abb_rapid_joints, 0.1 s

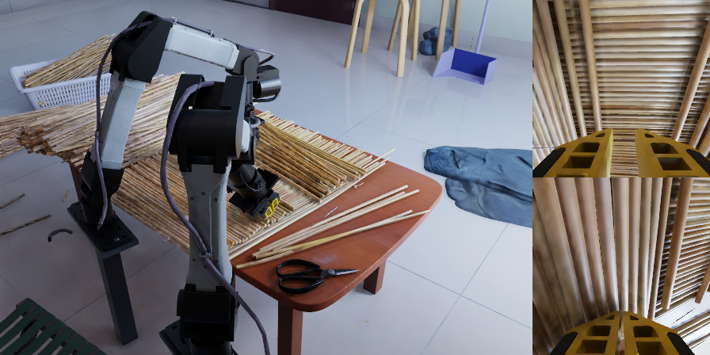R joints 46 102 57 -21 21 -53, 303 7 28, 51 3 -86, 86 9 51, 0. L joints -3 116 90 -68 2 -99, 369 206 60, -5 -2 -100, 99 10 -6, 15. Camera -242 -688 671, 52 67 -53, 79 -61 0
T_ROB_R: MoveAbsJ [46.5,102.0,56.6,-21.4,20.8,-53.4], vmax, fine, tool0;
T_ROB_R: g_MoveTo 0.0;
T_ROB_L: MoveAbsJ [-3.3,115.6,90.1,-67.6,1.8,-98.9], vmax, fine, tool0;
T_ROB_L: g_MoveTo 14.9;

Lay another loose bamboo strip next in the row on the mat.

T_ROB_R: MoveAbsJ [46.9,103.0,56.0,-21.7,18.9,-53.2], vmax, fine, tool0;
T_ROB_L: MoveAbsJ [-4.7,115.6,93.6,-62.9,0.3,-98.3], vmax, fine, tool0;
T_ROB_L: g_MoveTo 11.7;
